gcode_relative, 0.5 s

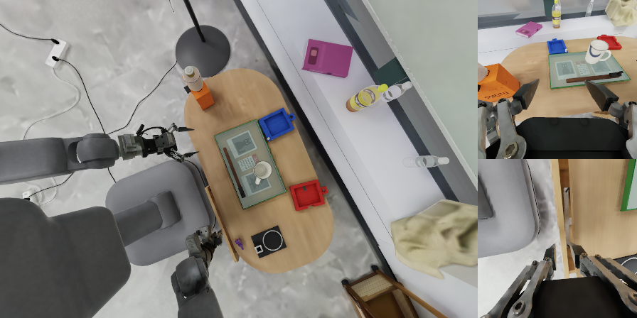R 209 -183 30, 17 0 -98, 98 1 17, 30. L 297 222 193, 81 -10 -58, -13 -99 -2, 88. Camera 411 54 841, 2 6 -100, 93 -37 0

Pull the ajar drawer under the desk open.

T1 G91 G1 X6.1 Y-0.5 Z-30.0 A0.0 B-0.2 C0.2 S30.0
